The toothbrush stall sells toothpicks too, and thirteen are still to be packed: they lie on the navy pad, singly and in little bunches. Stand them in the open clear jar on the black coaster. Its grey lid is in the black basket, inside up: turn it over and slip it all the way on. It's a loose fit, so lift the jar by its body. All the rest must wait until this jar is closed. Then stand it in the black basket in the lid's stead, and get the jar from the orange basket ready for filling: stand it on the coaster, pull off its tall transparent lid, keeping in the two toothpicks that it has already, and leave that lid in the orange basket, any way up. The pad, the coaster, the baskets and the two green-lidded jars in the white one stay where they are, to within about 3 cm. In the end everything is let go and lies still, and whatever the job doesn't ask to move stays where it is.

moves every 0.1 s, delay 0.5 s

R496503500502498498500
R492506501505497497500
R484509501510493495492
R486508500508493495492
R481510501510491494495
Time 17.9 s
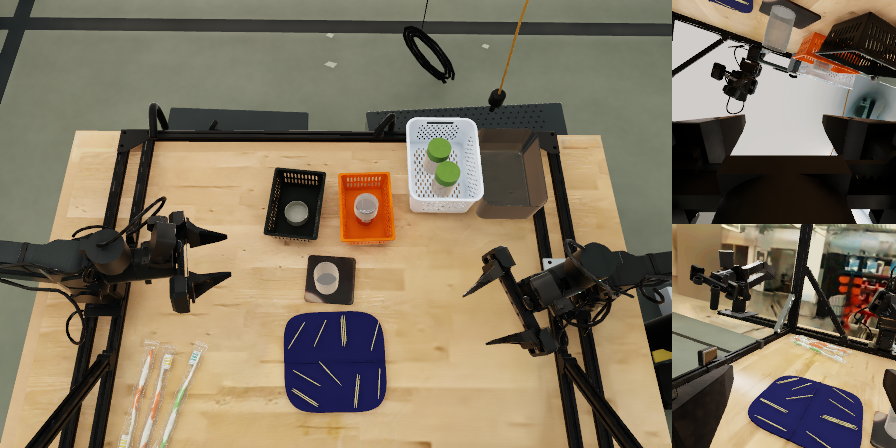C566 R557709305409495460461488591080 L453715334597516517478528594080

R470520502516487488491
R461524504522484486491
R459526504523482485486
R458527505523482484491
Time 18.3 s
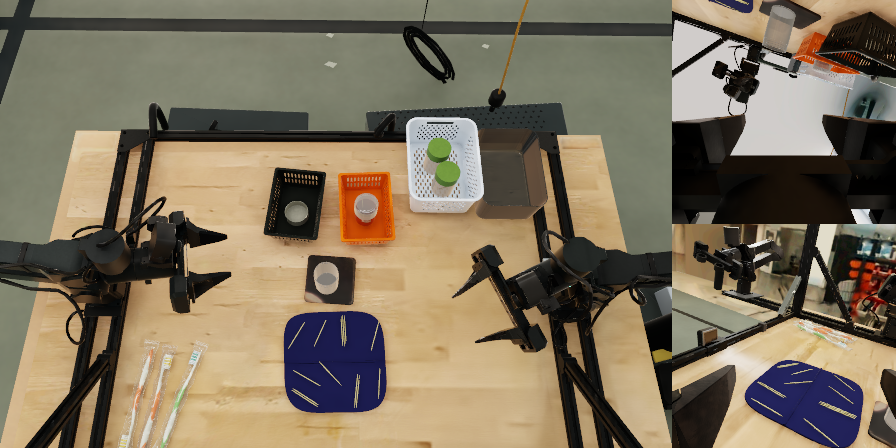C566 R553712306411504455455483588075 L453715334597516517478528594080

R458526505523482485487
R460527504523482485491
R460527505523483484486
R460526505523483484490
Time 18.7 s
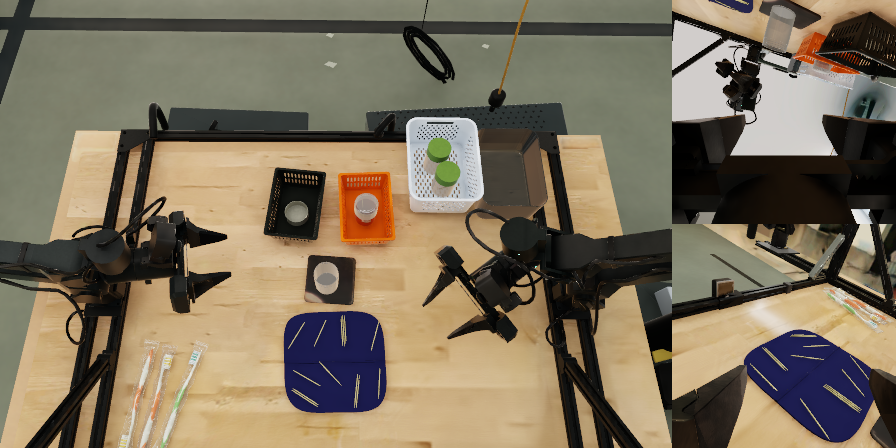C566 R540721307423531444436475573063 L453715334597516517478528594080

R461525505523483484487
R463524506522483485491
R471522505520485486491
R476520504518486488495
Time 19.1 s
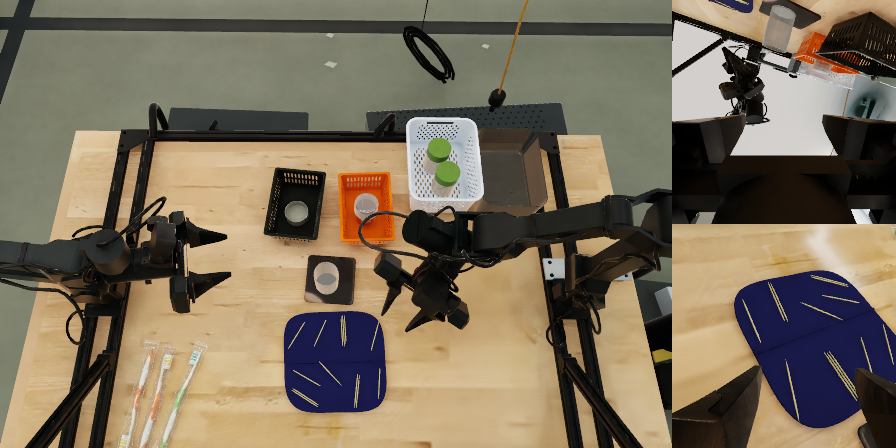C566 R524732309450564443415473544047 L453715334597516517478528594080

R484517503515489490495
R490514502513490491500
R496511501509493493500
R500507500507495495500
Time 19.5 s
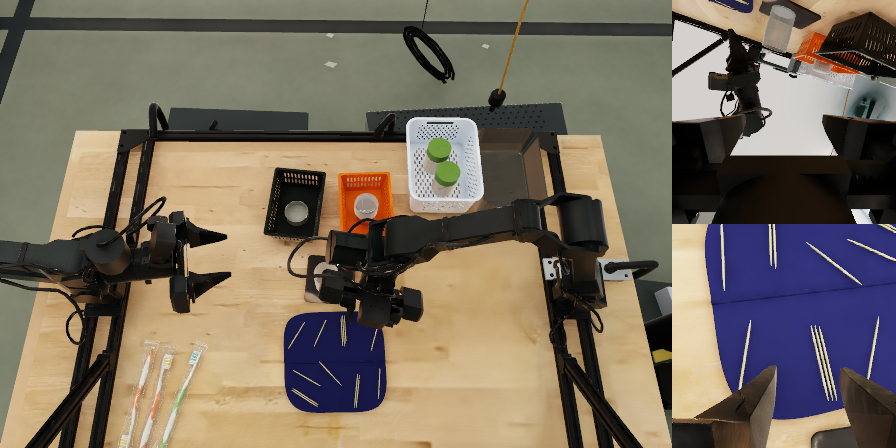C566 R508743311482590460402486511031 L453715334597516517478528594080

R501505500504497497500
R500503500502498498500
hold
hold
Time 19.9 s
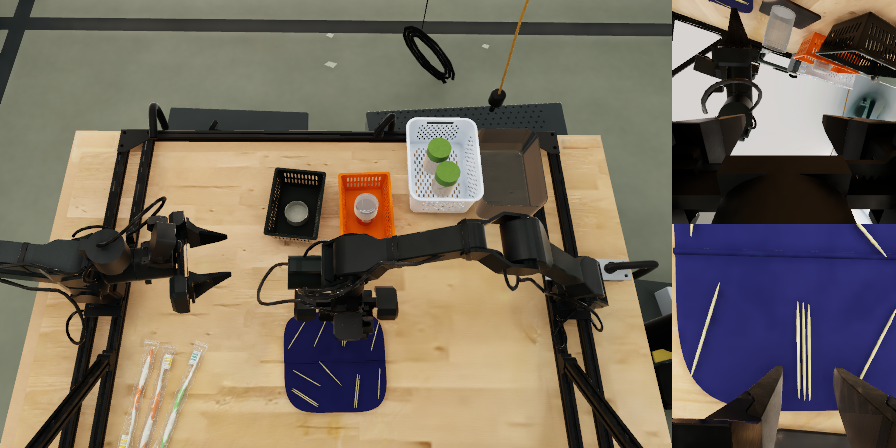C566 R503749312498597474400497497027 L453715334597516517478528594080

hold
hold
hold
hold
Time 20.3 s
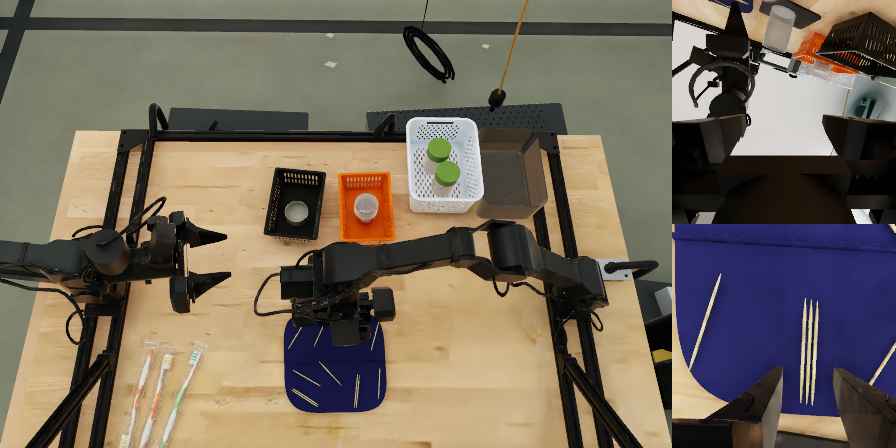C566 R503751312503598480400502493026 L453715334597516517478528594080

R500501501500499501500
R500503502500498501500
R501504503500497501500
R500503502
R500505502
R500504501
R500506500
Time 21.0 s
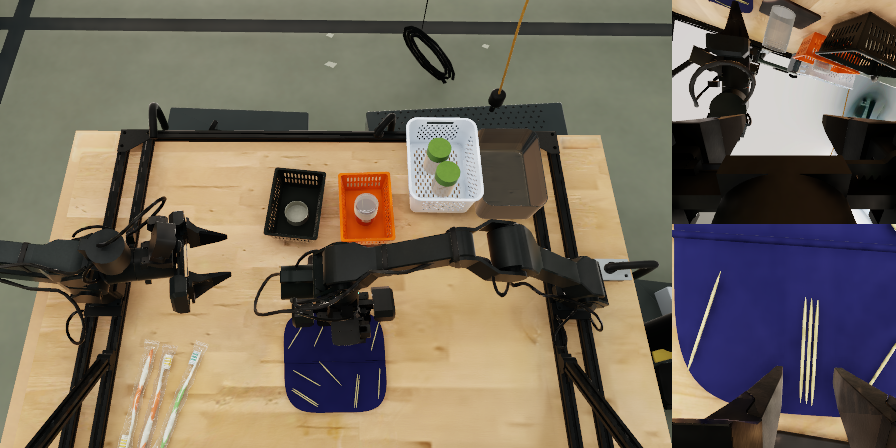C566 R503751312503598480400501492026 L453715334597516517478528594080

R500504500
R501504500
R500500500
hold
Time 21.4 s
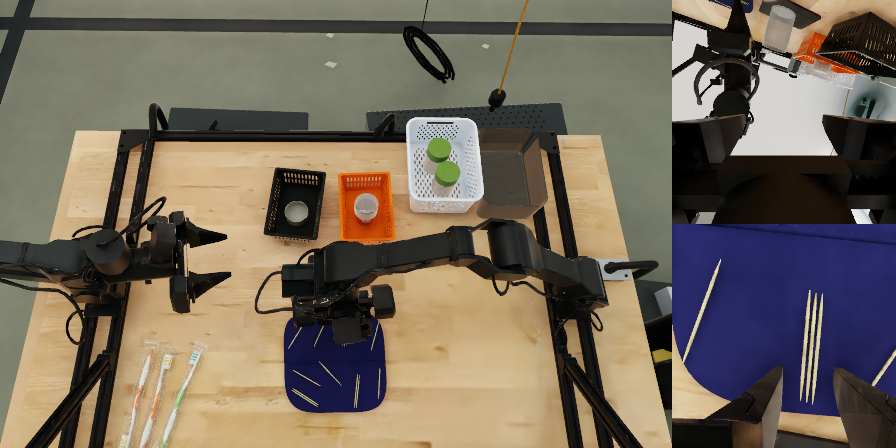C566 R503753313502598479401500489026 L453715334597516517478528594080

hold
hold
R500501500500500500474
R500501500500500500474
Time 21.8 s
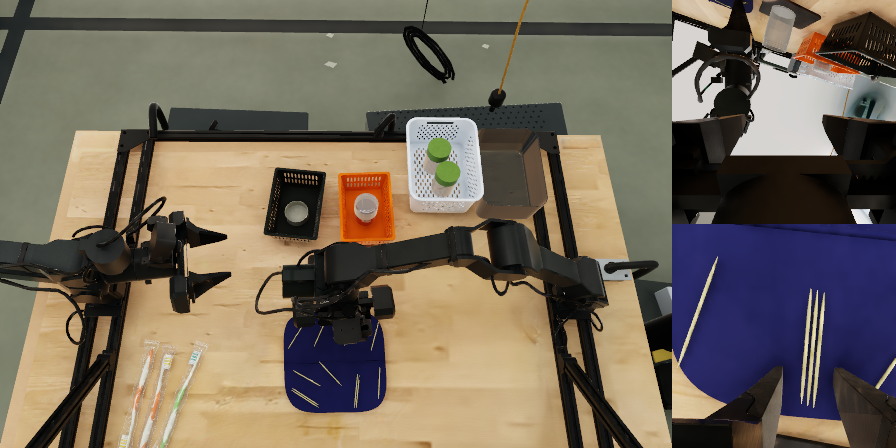C566 R503754313502598479401500489026 L453715334597516517478528594080

R500501500500500500485
hold
R501501500500500500495
R500500500500500500495
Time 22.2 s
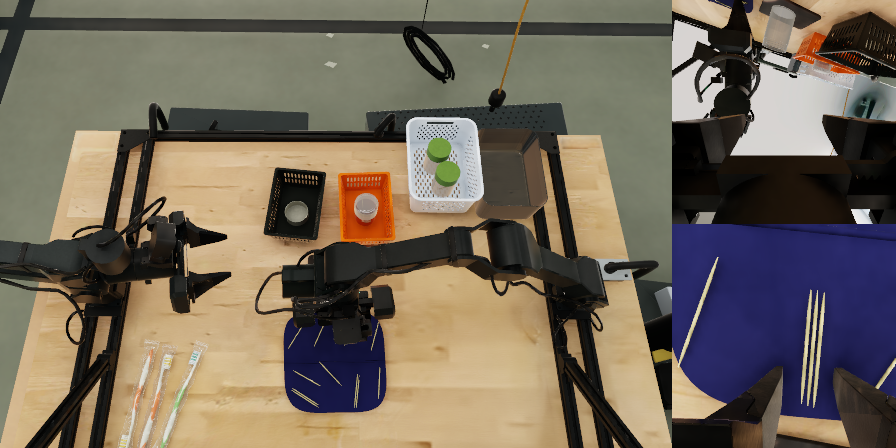C566 R503754313502598479401500489015 L453715334597516517478528594080

hold
hold
hold
hold
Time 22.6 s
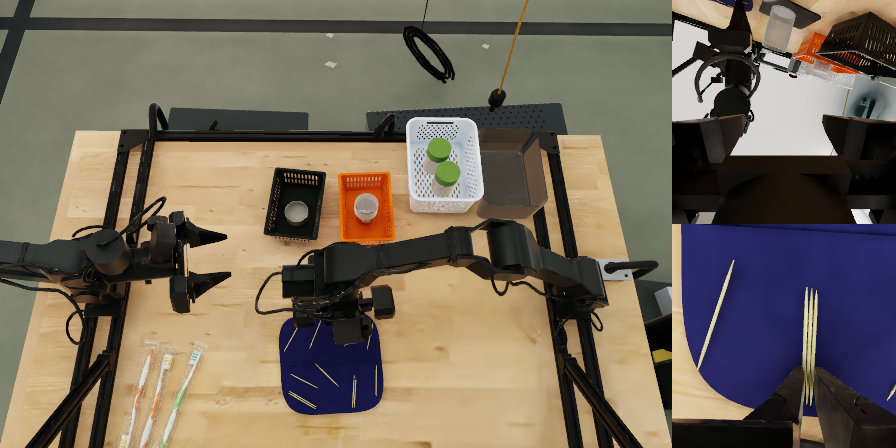C566 R503754313502598479401500489005 L453715334597516517478528594080

R500495500503499501495
R500490500505497503495
R499477505514492507495
R496465511521489510495
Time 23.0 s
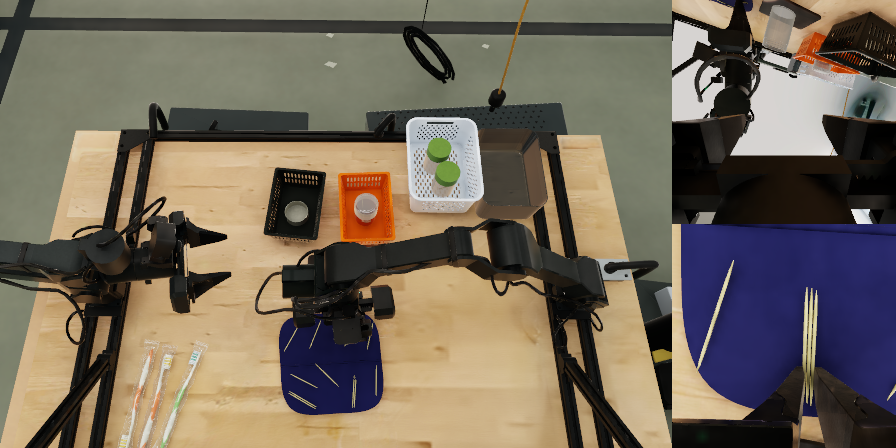C566 R503754313502598479401500489005 L453715334597516517478528594080

R492454520530485514495
R490448528535483516495
R487443534538481517495
R486442537540480518495
R488457532536482516495
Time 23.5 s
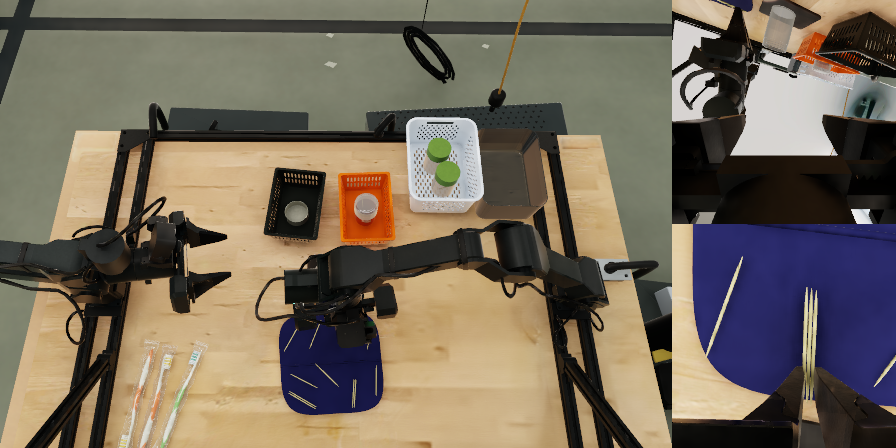C566 R503748314497600492402496482006 L453715334597516517478528594080

R489472526530484514495
R493503516521489509495
R495523508514493507495
R498535503508496504495
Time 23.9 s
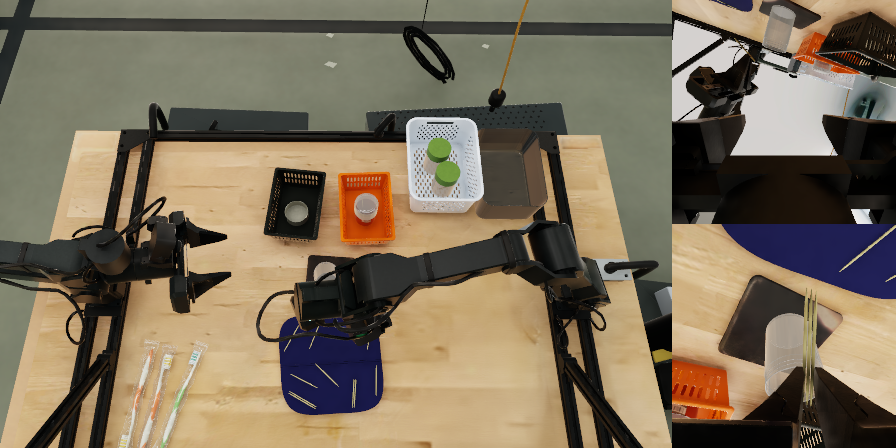C566 R498728325473590534412491453006 L453715334597516517478528594080

R499537501506497503495
R499526500504498502495
R499516500503499501495
R499505500
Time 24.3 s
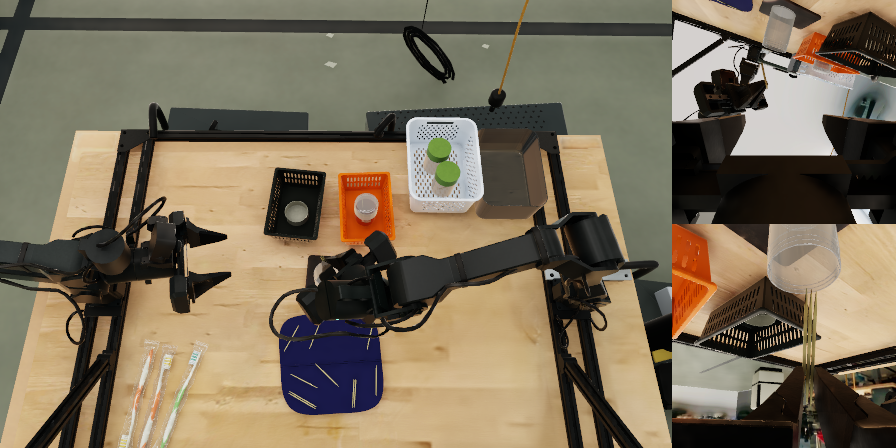C566 R494722334449566555425498433006 L453715334597516517478528594080

R500502501
hold
hold
hold
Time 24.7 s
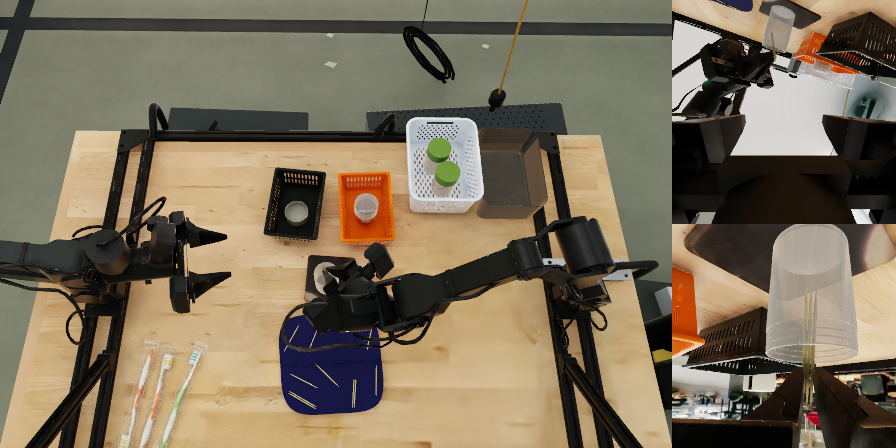C566 R494734334445560557428501430006 L453715334597516517478528594080

R499498500
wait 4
R500500500500500500514
R500500500500500500511
R500498500498501500508
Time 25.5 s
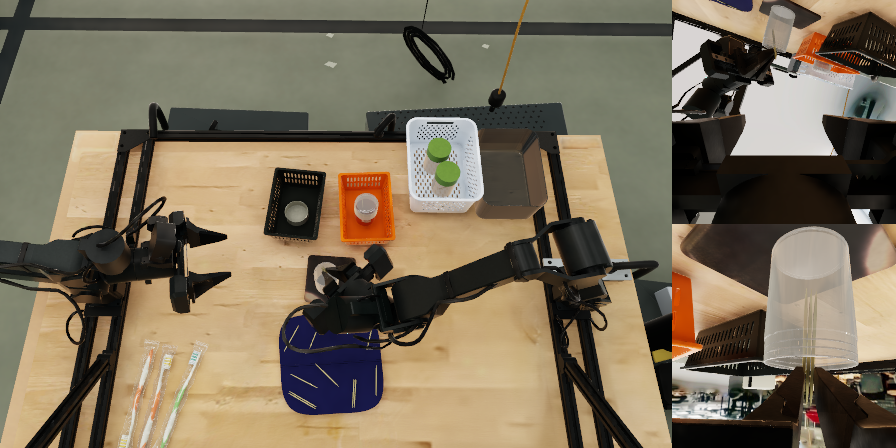C566 R494735334445560558428501430006 L453715334597516517478528594080

R500494500497502500500
R504493496492507498500
R507492491488512496500
R514500480481519494500
R520510473477522492500
R526518463472527491500
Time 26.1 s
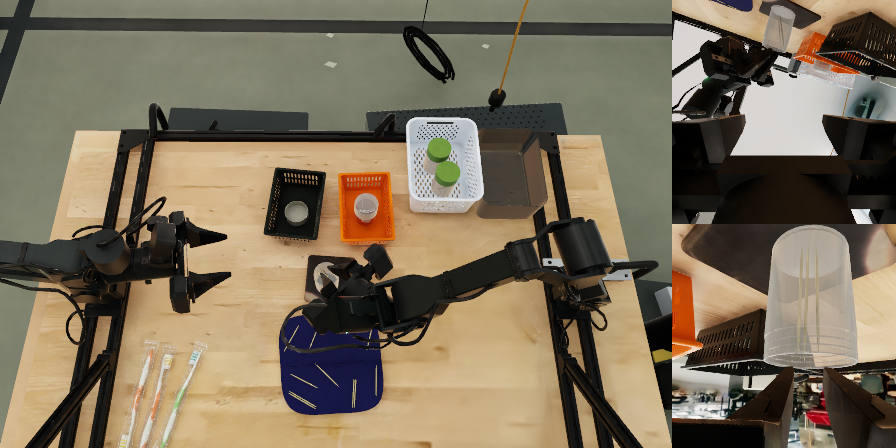C566 R494734334445561558427500431015 L453715334597516517478528594080

R529523458470530490500
R530524456469530490500
R529524456470529490500
R523522465474525491500
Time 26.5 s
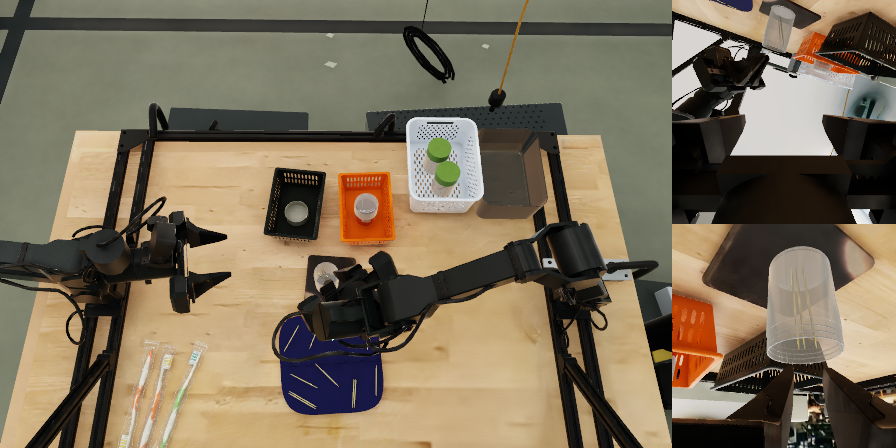C566 R498733329460574555415494448015 L453715334597516517478528594080

R517521473477522493500
R509517485484516495500
R505515492488512496500
R501509497493507498500
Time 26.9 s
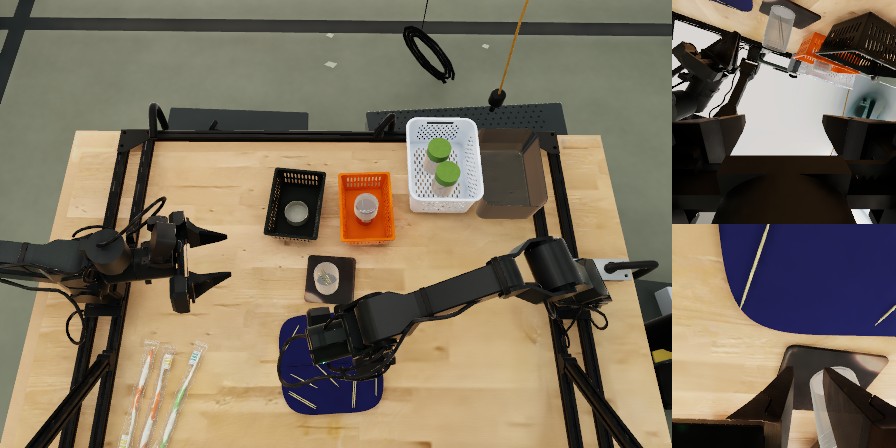C566 R509741313490595530401492490015 L453715334597516517478528594080

R501506500496504499500
R500503500
R501502499
hold
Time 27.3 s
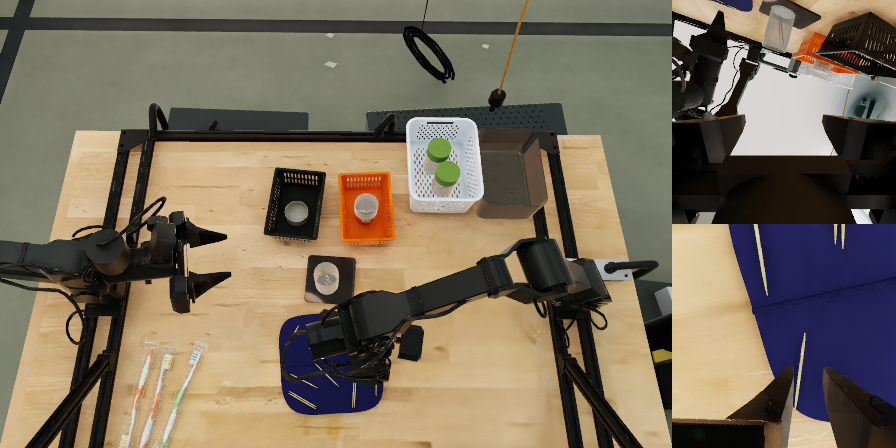C566 R516749304504600504402503521015 L453715334597516517478528594080

hold
hold
hold
R500502500
